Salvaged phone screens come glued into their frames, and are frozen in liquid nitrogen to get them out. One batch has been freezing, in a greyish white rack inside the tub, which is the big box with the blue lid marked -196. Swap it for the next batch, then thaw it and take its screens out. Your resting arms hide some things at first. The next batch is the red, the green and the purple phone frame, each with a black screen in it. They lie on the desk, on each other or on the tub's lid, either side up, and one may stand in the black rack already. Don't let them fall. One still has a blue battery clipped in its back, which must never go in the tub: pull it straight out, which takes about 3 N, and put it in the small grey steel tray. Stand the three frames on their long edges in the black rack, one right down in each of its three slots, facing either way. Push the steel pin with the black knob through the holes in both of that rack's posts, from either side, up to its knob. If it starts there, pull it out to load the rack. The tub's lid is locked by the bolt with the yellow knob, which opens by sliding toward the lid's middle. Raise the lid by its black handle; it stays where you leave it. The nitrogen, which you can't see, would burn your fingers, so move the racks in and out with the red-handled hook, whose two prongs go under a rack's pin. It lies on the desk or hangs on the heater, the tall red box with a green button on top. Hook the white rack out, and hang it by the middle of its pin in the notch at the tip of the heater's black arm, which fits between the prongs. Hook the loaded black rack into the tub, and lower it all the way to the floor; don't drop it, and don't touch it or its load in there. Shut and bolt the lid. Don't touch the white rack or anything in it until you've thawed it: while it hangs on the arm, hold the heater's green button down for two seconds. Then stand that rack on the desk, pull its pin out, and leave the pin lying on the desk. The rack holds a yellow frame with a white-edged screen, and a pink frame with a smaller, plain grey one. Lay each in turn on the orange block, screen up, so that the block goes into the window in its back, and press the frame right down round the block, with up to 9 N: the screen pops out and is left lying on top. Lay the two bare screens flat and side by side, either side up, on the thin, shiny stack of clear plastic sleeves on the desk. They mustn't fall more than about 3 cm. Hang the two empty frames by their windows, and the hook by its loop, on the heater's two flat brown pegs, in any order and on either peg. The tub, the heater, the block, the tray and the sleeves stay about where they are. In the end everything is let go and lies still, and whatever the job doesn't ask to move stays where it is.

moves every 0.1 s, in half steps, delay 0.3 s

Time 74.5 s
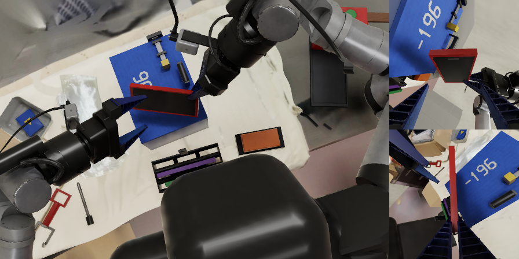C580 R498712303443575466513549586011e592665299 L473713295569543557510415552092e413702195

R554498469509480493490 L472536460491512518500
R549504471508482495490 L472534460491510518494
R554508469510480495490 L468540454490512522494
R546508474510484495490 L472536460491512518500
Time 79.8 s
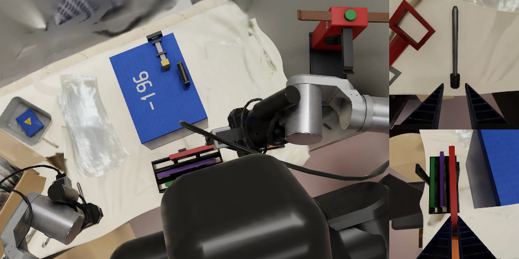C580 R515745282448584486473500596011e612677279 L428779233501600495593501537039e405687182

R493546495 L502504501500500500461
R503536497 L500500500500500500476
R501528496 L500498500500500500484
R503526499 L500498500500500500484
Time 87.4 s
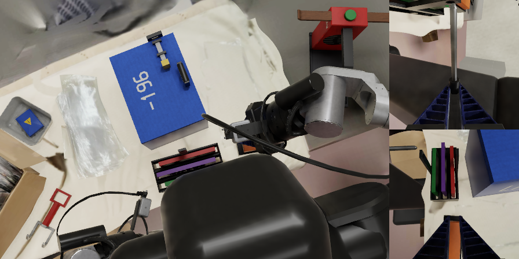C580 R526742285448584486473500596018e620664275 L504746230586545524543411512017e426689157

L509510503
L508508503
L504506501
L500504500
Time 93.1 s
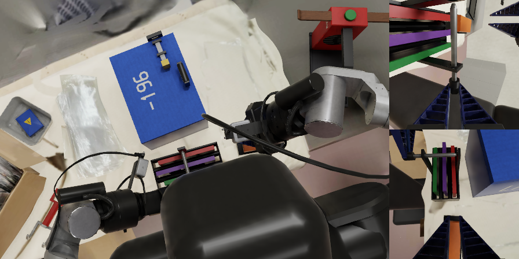C580 R526742285448584486473500596018e620664275 L501749252586546522544411513017e423703177

L495500513
L495498513
L495498513
L498498510
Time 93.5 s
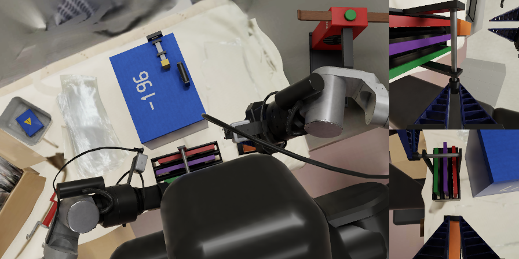C580 R526742285448584486473500596018e620664275 L501749255586546522544411513017e423704180

L500498504
hold
hold
L500498500501500498514
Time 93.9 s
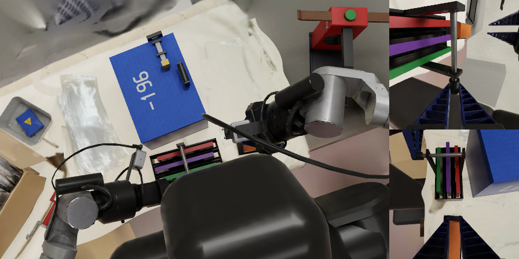C580 R526742285448584486473500596018e620664275 L500749256586546522544411513017e422704181

L500498500501500498508
L500502500500498500506
L498504499
L498504499
L497506501
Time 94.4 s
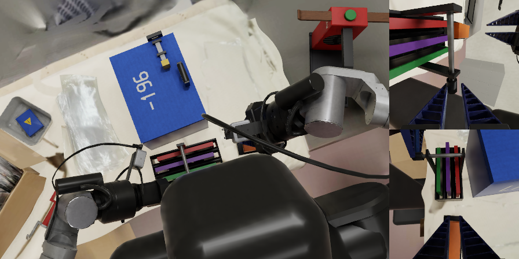C580 R526742285448584486473500596018e620664275 L500748257586545523543411512025e422705181

L499504487
L500504477
L501504475
L500506483
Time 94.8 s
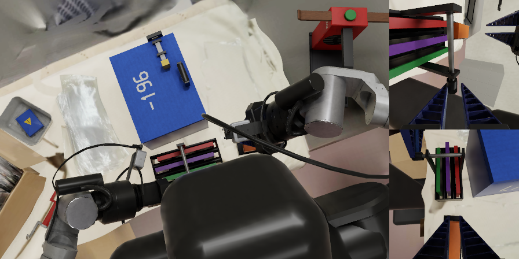C580 R526742285448584486473500596018e620664275 L500748256586545523543410513025e423704181

L496508492500500504482
L495510496500500504482
L496508499501500503489
L496508499499500502489
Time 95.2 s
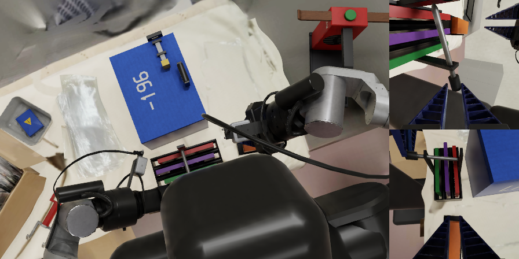C580 R526742285448584486473500596018e620664275 L501747253587544523542410513022e423703177

L496508499499500502489
L495508502
L493508506
L492508510
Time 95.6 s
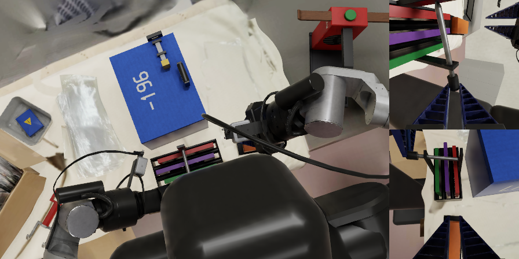C580 R526742285448584486473500596018e620664275 L501747253587544523543410512019e423703177

L491508512
L491508514
L491508514
L493508508
L494508504
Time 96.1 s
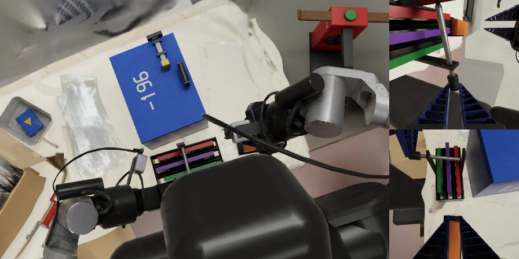C580 R526742285448584486473500596018e620664275 L501747254587544523543410512019e423704179

L493508502
L494508500
L494508500
L494508500
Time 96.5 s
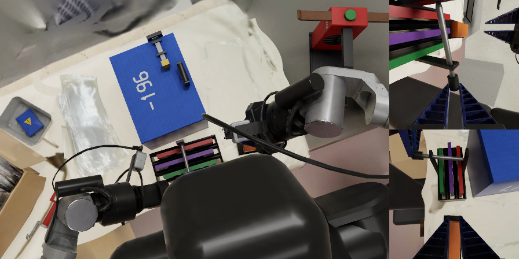C580 R526742285448584486473500596018e620664275 L501747256587544523543410512019e423704180

L494508500
L494508500
L496508500
L496508500
L496508500
L496508500
L496508500
L496508500499500502516
L496508500499500502516
L496506500499500502512
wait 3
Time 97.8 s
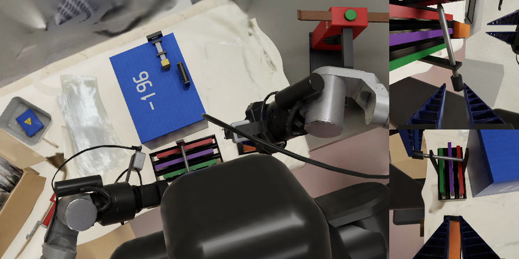C580 R526742285448584486473500596018e620664275 L500748256586545523543411513033e422704180

hold
L501498503495492507500
L502498507488484510500
L506494507488482508500
L506492507488482508500
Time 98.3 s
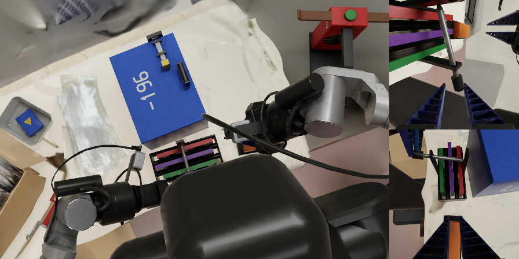C580 R526742285448584486473500596018e620664275 L500748256585546524544411514034e422704180

L506494502492490505500
L504494500
hold
hold
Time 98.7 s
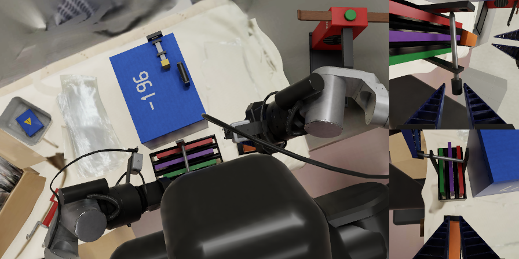C580 R526742285448584486473500596018e620664275 L500748258579554529547416528034e423703178

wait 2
L499498502492504497500
L499496502482506496500
L499494504489504496466
L499496502499502497466
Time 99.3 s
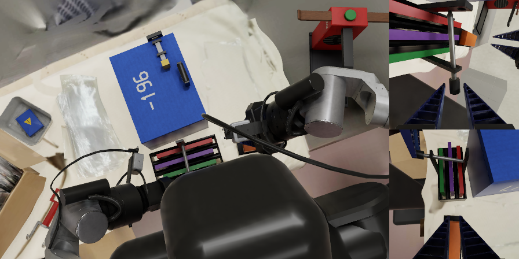C580 R526742285448584486473500596018e620664275 L500747258579555528547417529034e423703178

L503498499499500497481
L503498499499500497484
L503498499499500497484
L503498499498500499484
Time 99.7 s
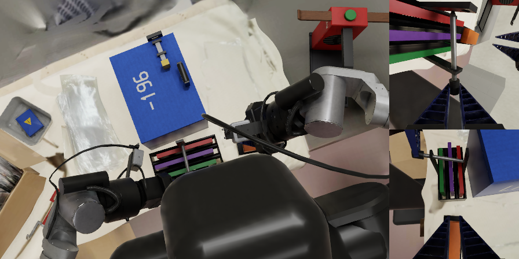C580 R526742285448584486473500596018e620664275 L500747258580555523547418533017e421704183

L504498495503498499490
L504498489506498500490
L505500491513498500490
L503502497519496501490
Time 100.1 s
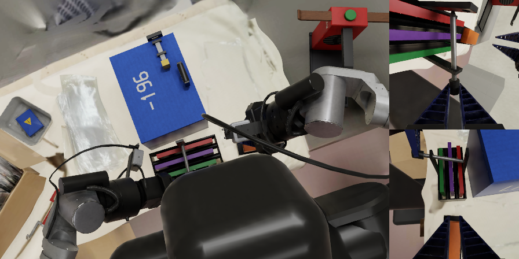C580 R526742285448584486473500596018e620664275 L500747258580555524547418533017e422704182

L504504500520494499490
L505504498520494499490
L503504499521494501490
L503506497521494501490
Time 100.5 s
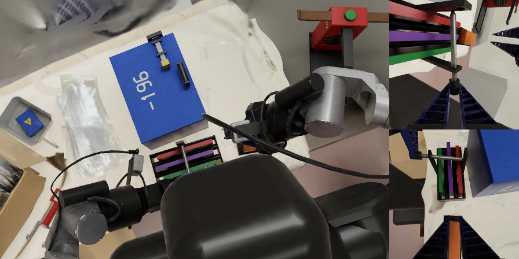C580 R526742285448584486473500596018e620664275 L500748257579553531547415525017e424703176

L503502497511496500490
L503500497
hold
hold
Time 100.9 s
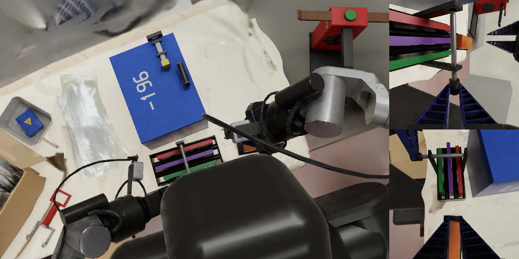C580 R526742285448584486473500596018e620664275 L500749257577549541547413514017e427701169

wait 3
L500498504
L498498510
L497498514
L497498514
L497498514
L497500514
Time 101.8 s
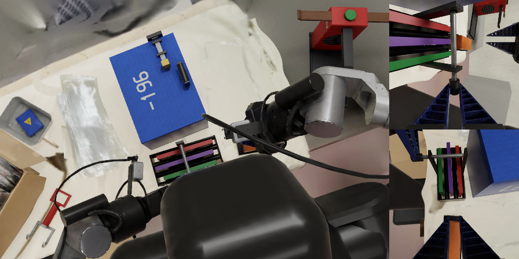C580 R526742285448584486473500596018e620664275 L500749257577548542547413514017e428701169

L495500513
L495498513
L497498509
L499500504
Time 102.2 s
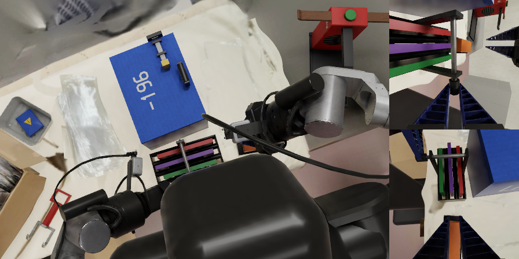C580 R526742285448584486473500596018e620664275 L500749260577548542547413514017e427702171

hold
hold
hold
L500498500500500500520
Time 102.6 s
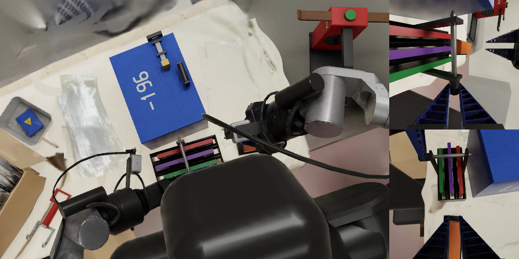C580 R526742285448584486473500596018e620664275 L499749261577548542547413514017e427703172

L500498500500500500520
L500500500500500500515
hold
hold
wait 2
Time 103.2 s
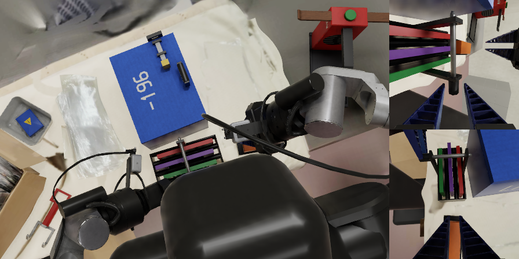C580 R526742285448584486473500596018e620664275 L499749261577548542547413514036e427702172

L474488488
L451476476501500503500
L455482477
L456502481502506511500
L444520479502512522500
L446522484502510522500
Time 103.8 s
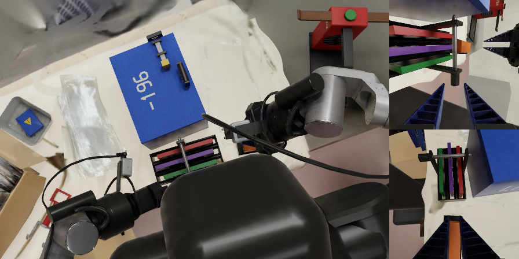C580 R526742285448584486473500596018e620664275 L494746259577548542547413514036e423698169

L446522484504510523500
L439530482505512527500
L442530483504512525500
L442528483502512524500
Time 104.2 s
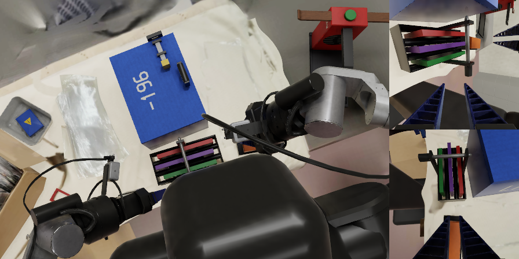C580 R526742285448584486473500596018e620664275 L483749255573557538558419509036e418693168

L435532480503512527500
L440528482504510525500e490482492
L440528482504510525500
L435526480505512527500
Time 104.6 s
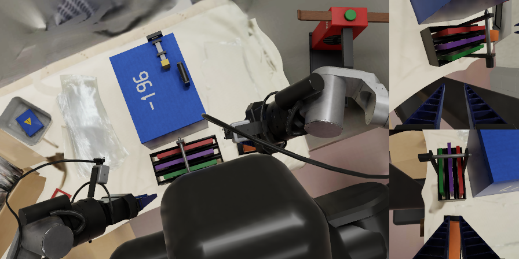C580 R526742285448584486473500596018e620664275 L472754251565568534572431501036e413688168

L440524482502512524500
L440520482502512524500
L430522481505512527500
L440518482504510525500
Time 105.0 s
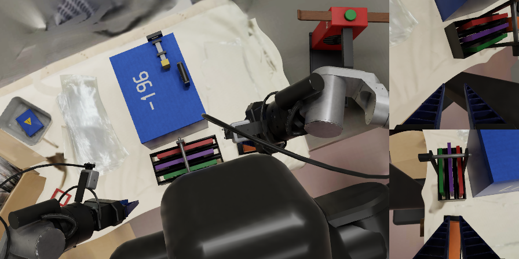C580 R526742285448584486473500596018e620664275 L460760247555578531583444494036e411683167

L440514482504510525500
L432514481505514527500
L440512482502512522500
L440510482502512522500
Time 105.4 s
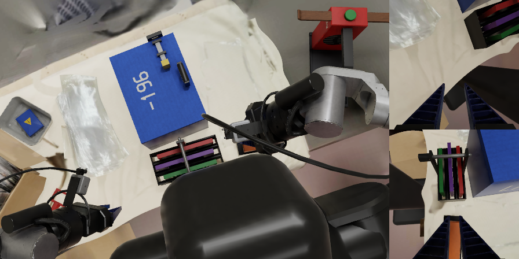C580 R526742285448584486473500596018e620664275 L447763244543586529590459486036e409678166

L430512481505512527500
L436510483504510525500e506484485
L439506482502512524500
L430504481503512527500
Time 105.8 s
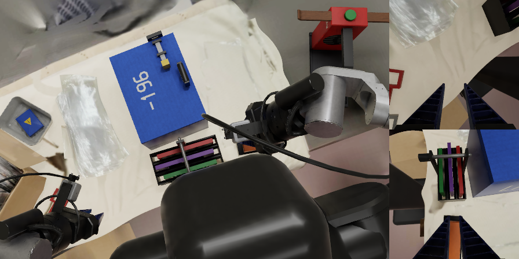C580 R526742285448584486473500596018e620664275 L435766240531591528594476476036e407673164

L439502482504512525500
L439502482504512525500
L436502483504512525500
L440500482502510522500
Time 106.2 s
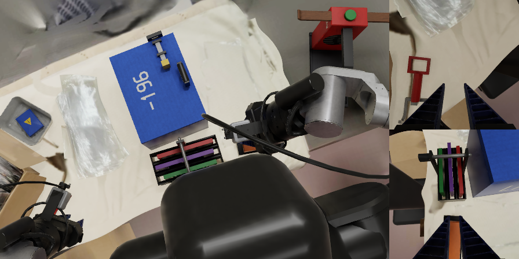C580 R526742285448584486473500596018e620664275 L422767236516595528595493468036e408669161

L464500489501506513500
L469500491502506511500
L467500492501508513500
L467500490501506513500
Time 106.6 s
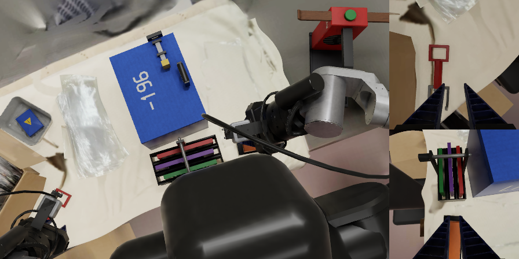C580 R526742285448584486473500596018e620664275 L411767233504596529592508462036e409665158

L472500494503504510500
L479500494502504507500
L481500495499504508500
L482500496499504508500
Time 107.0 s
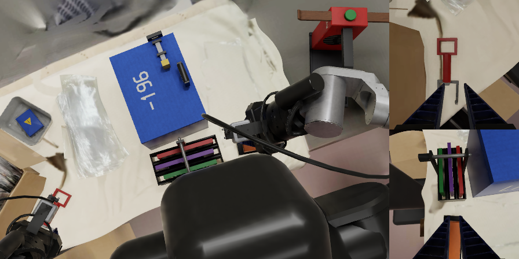C580 R526742285448584486473500596018e620664275 L405767231498595530590515458036e410664157

L484500496502502507500
L484500496502502505500
L484500496500504506500
L488500498
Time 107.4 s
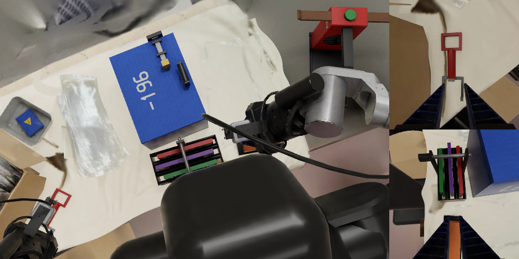C580 R526742285448584486473500596018e620664275 L402768230495595531588519456036e411664156

L494500500
hold
hold
hold
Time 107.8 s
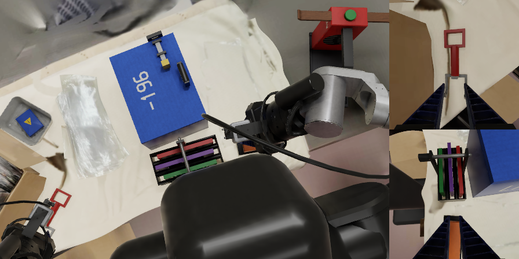C580 R526742285448584486473500596018e620664275 L400768230493595531587521456036e411663156

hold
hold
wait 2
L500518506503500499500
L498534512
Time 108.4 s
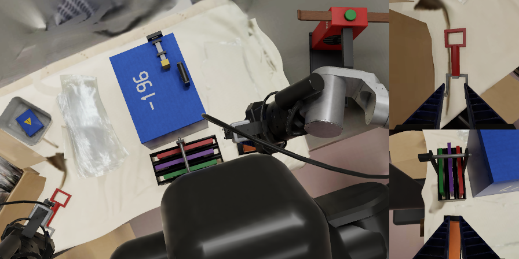C580 R526742285448584486473500596018e620664275 L400768230492595531587522455036e411664156

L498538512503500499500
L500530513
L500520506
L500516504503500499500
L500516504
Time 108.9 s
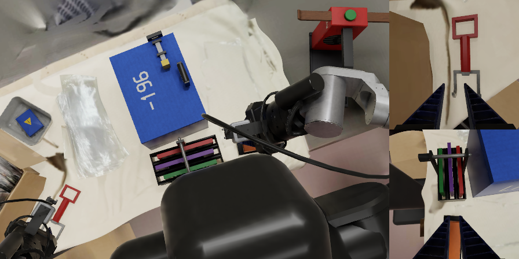C580 R526742285448584486473500596018e620664275 L399774232493594532587522455036e411668157

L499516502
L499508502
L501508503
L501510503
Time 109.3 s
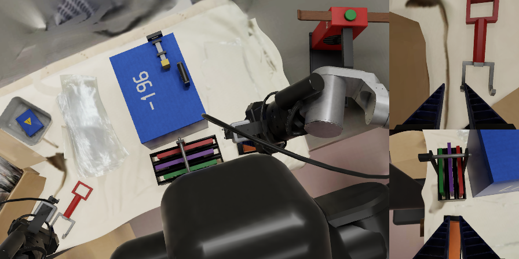C580 R526742285448584486473500596018e620664275 L399777233493594533587522455036e412671158

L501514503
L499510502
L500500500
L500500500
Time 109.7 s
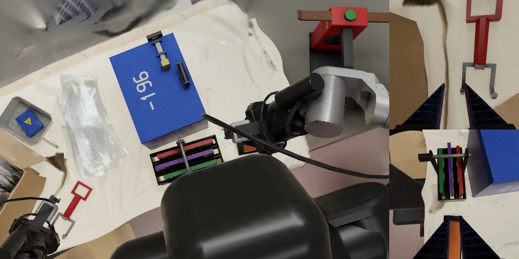C580 R526742285448584486473500596018e620664275 L399779233493594534586522455036e412673159

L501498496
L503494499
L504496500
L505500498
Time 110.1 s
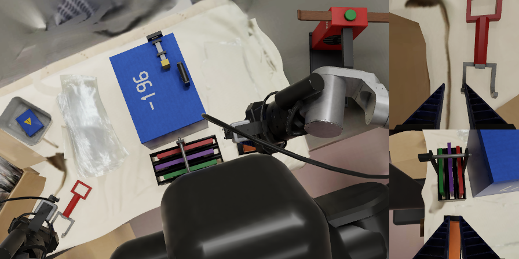C580 R526742285448584486473500596018e620664275 L398778233493594534586523454036e412673159

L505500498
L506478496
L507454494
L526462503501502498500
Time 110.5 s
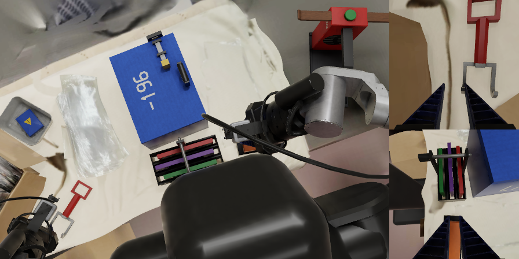C580 R526742285448584486473500596018e620664275 L398778233493594534586523454036e411672159

L545482512501504496500
L538494512
L532498512501502496500
L529500513
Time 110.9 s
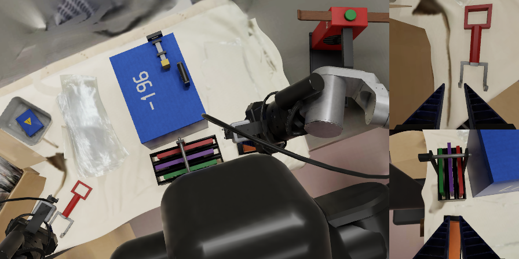C580 R526742285448584486473500596018e620664275 L401772234494594534586522454036e411668157

L526500512501502498500
L522500510
L518500509
L516500508501502498500
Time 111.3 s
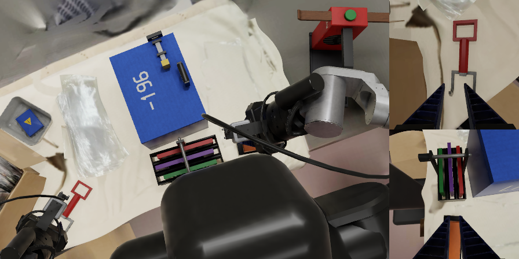C580 R526742285448584486473500596018e620664275 L407771236496594534585521452036e412670157

L514500507
L515500506
L515500506501500498500
L511500504
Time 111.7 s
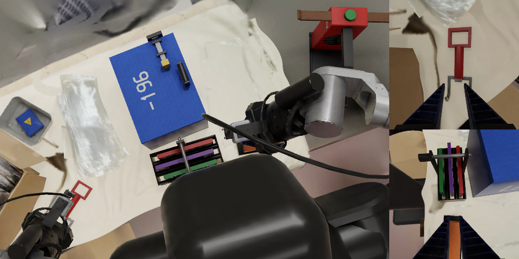C580 R526742285448584486473500596018e620664275 L411771237497594534585521451036e413672158

L506500502
hold
hold
hold
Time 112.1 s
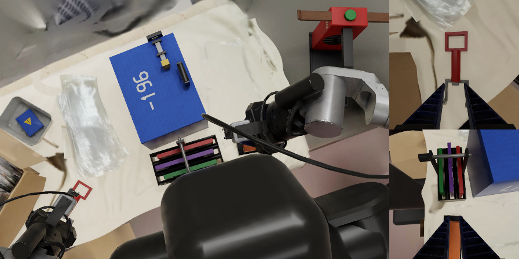C580 R526742285448584486473500596018e620664275 L413772238498594534585520451036e413674158

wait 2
L499514504502504501500
L496526505504504501500
L494526504501504503500
L497522503
L499518504
L499516502
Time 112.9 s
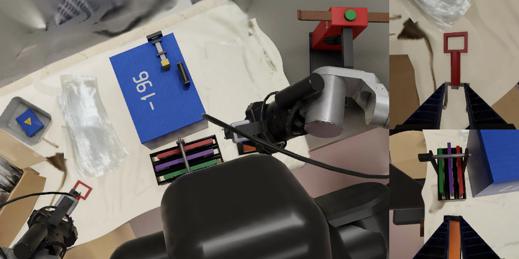C580 R526742285448584486473500596018e620664275 L413775239498593536584521449036e414675158

L499508502
L499508502
L499510502
L499512502
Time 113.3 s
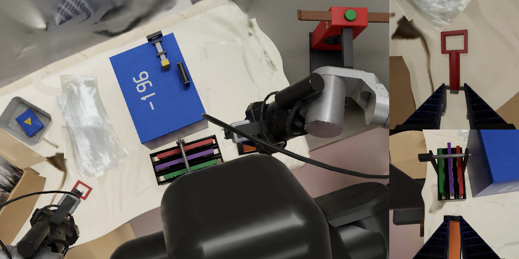C580 R526742285448584486473500596018e620664275 L412778239498593536583522449036e414678159

L499512502
L499506502502500501464
L498502499502500501464
L499500497500500500479
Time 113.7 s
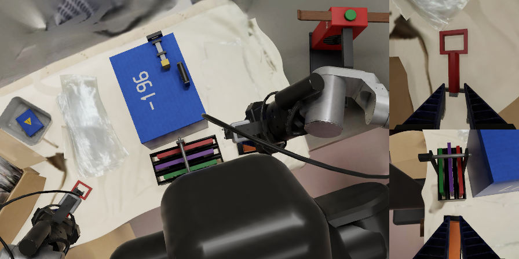C580 R526742285448584486473500596018e620664275 L412780239498593536583522449036e415679160

L499500497498500499482
L499502497498500499482
L501502498500500500482
hold
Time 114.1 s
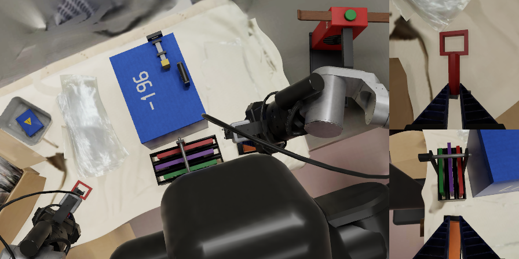C580 R526742285448584486473500596018e620664275 L412780240497593536583522449019e415680160

hold
hold
hold
R477468511492500510500 L499470497
